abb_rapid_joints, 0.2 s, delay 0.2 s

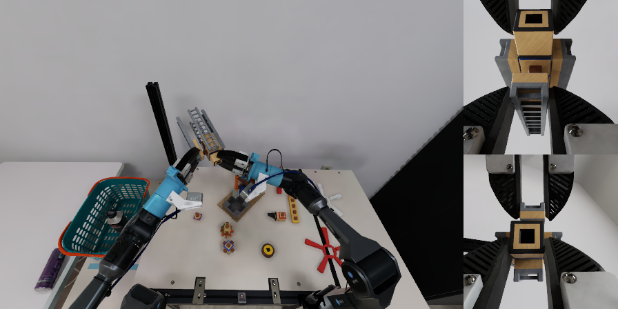R joints 23 87 -75 -72 -54 -34, 314 60 429, 24 96 17, -32 -9 94, 31. L joints -20 53 -48 39 -18 65, 313 135 440, 84 -48 24, 33 10 -94, 31. Camera -87 36 853, 70 -2 -71, 1 -100 3
T_ROB_R: MoveAbsJ [23.0,87.2,-75.3,-72.1,-54.3,-33.8], vmax, fine, tool0;
T_ROB_R: g_MoveTo 31.1;
T_ROB_L: MoveAbsJ [-20.1,53.3,-48.1,38.6,-17.7,65.2], vmax, fine, tool0;
T_ROB_L: g_MoveTo 31.4;

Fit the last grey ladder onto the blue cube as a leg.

T_ROB_R: g_MoveTo 0.0;
T_ROB_L: MoveAbsJ [-20.8,54.3,-48.3,35.9,-17.5,68.1], vmax, fine, tool0;
T_ROB_L: g_MoveTo 0.0;
